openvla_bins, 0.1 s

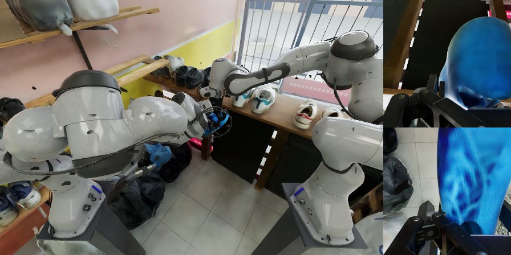R 123 -31 993, -4 83 56, 80 36 -48, 69. L 96 -15 962, 44 27 85, -79 -33 52, 89. Camera 720, -4 -74 -67

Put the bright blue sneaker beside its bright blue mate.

128 128 128 128 128 128 123 128 128 128 128 128 128 140
